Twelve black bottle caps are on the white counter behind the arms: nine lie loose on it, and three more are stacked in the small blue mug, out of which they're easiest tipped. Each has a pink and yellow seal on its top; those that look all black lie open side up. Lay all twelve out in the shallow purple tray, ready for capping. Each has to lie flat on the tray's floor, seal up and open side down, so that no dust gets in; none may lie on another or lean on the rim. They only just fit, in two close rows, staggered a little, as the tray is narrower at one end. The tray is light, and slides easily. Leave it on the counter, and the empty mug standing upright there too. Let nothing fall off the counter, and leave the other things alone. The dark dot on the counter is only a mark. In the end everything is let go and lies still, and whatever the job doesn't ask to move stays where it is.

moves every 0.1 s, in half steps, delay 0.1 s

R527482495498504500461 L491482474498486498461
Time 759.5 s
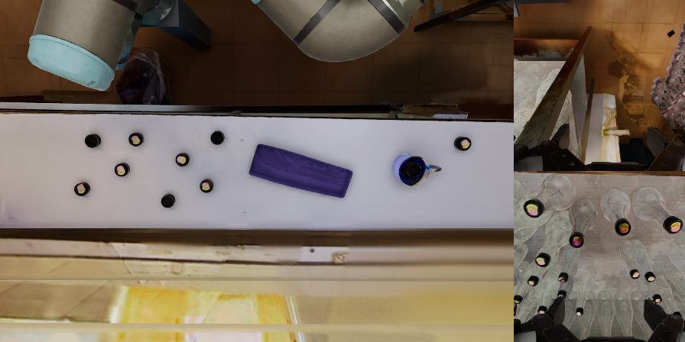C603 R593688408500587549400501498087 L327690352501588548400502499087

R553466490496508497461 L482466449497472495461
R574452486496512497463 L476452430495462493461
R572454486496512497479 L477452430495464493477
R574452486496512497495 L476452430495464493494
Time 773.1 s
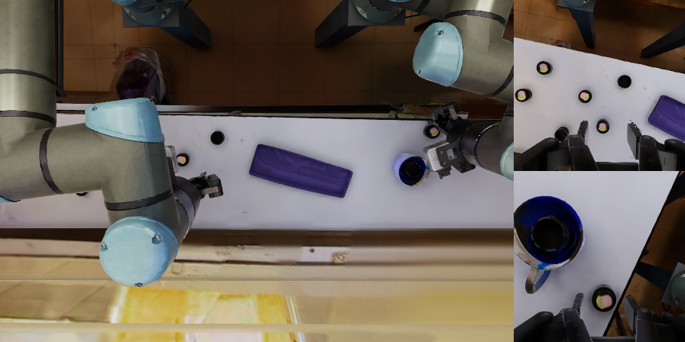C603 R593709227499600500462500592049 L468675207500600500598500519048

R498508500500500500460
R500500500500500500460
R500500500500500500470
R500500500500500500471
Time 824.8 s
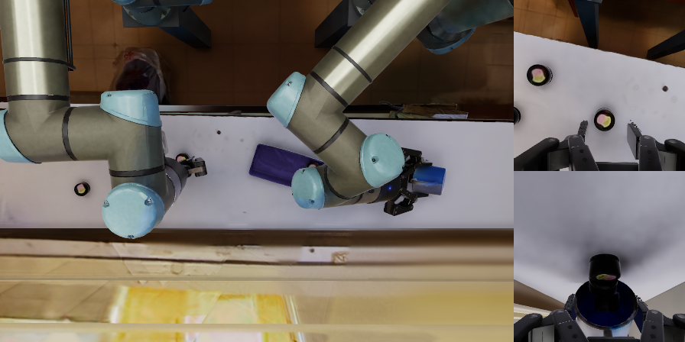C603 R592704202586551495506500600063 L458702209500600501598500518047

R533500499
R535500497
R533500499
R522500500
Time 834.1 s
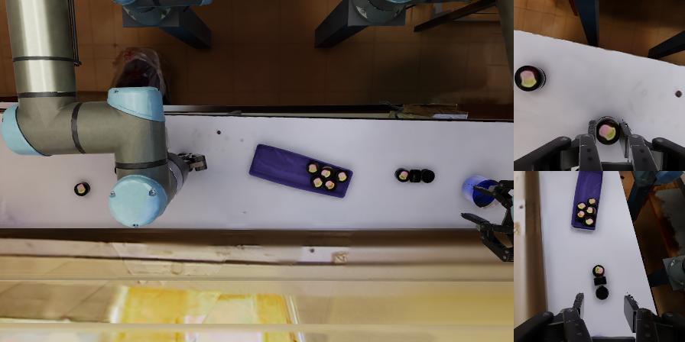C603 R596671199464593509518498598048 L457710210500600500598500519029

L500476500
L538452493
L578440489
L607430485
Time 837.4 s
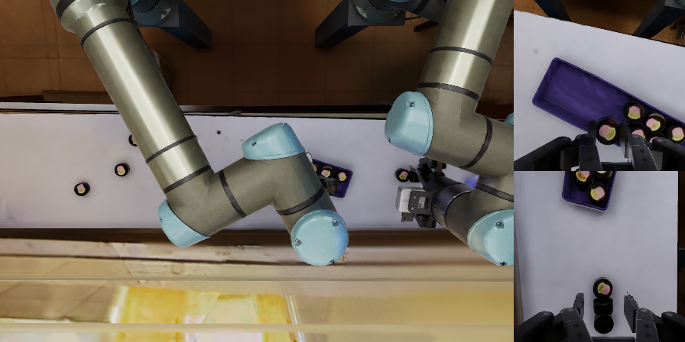C603 R580699202499600500506500600048 L522702201500600501598500519029

hold
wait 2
R500512502 L500502498
R498522502 L500504500
R498530502 L500506500
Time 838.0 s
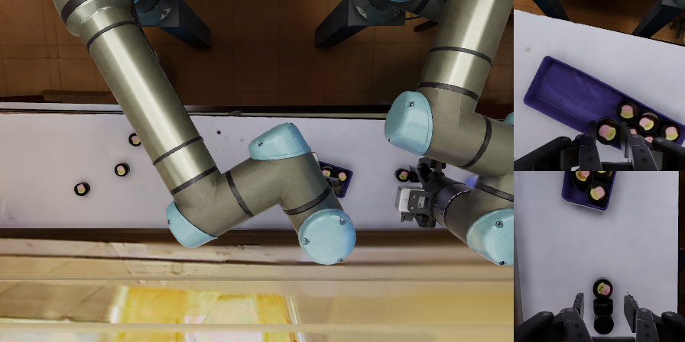C603 R580700202499600500506500600048 L523702201500600500598500518029

R498530500 L500508500
R498530500 L500508500
R496530499 L498508500
R496530499 L498508500
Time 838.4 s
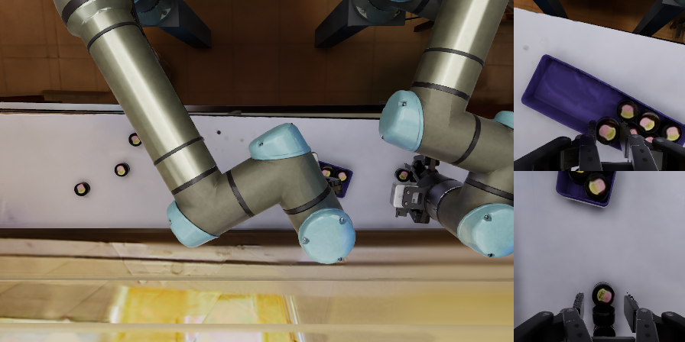C603 R580705202499600500506500600048 L523704201500600500598500518029

R498530502 L498506500
R498518502500500500460 L500514502
R500508500500500500460 L500520502
R500500500500500500460 L502516498
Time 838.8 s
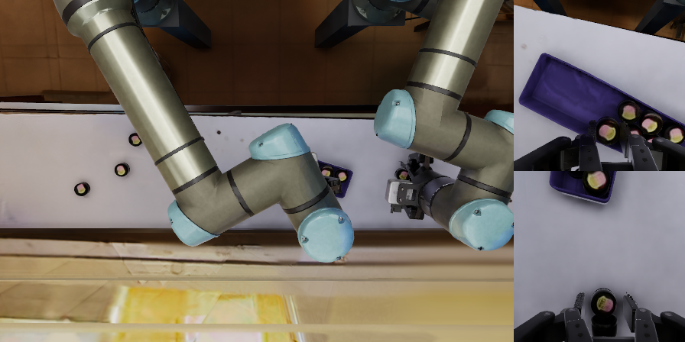C603 R579710203499600500506500600038 L523706200500600500598500518029

R500500500500500500471 L507508495
R500500500500500500471 L507504497
R500500500500500500471 L504502499
R492498500 L500500500500500500514
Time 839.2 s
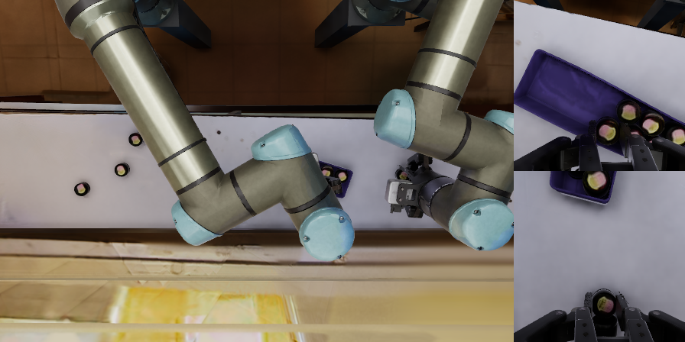C603 R579710203499600500506500600029 L524707200500600501598500518029

R482498500 L500500500500500500507
R476496499 L500498500500500500510
R476494499 L500498500500500500506
R474482499 L500484500500500500509
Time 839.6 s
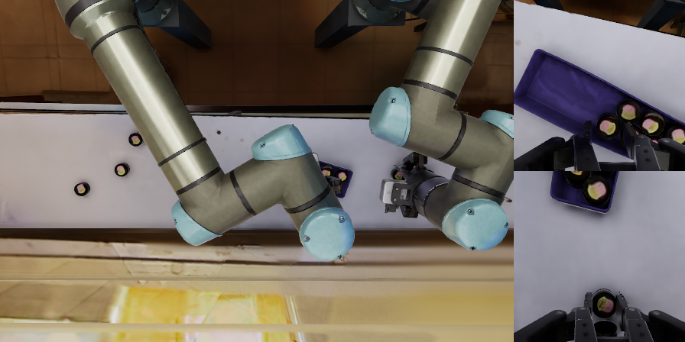C603 R576709203499600500506500600029 L524707200500600500598500518038

R471472500 L500472500500500500509
R482452500 L462452509500500500509
R494440501 L425442517
R500430498 L395430524
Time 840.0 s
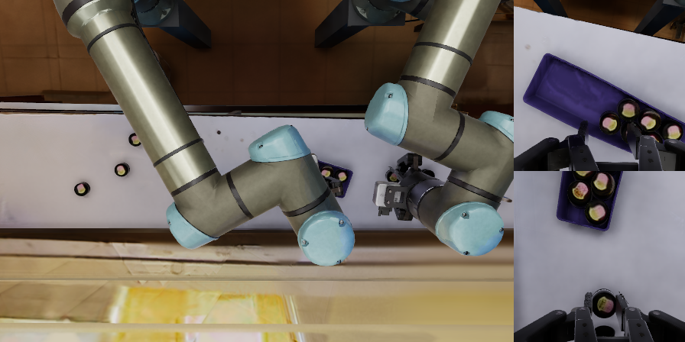C603 R572702203499600500506500600029 L518700201500600501598500518047

R500430498 L395430524
R500456498 L431456517
R500482500 L470482508
hold
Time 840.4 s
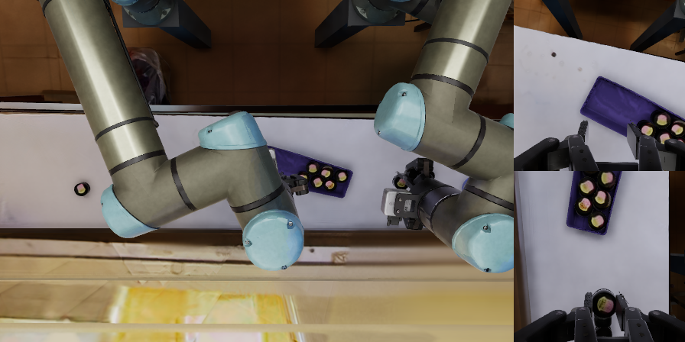C603 R572693203499600500506500600029 L505691204500600500598500518047

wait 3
L480500498
L426500493
L353504491
L292510501
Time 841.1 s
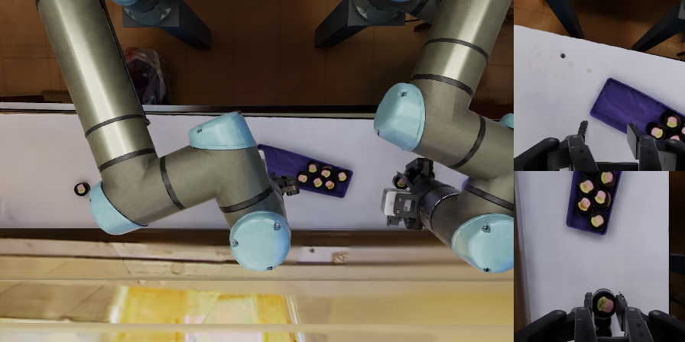C603 R572693203499600500506500600029 L493692203500600501598500519047

L263520523
L259530549
L282540570
L319544578
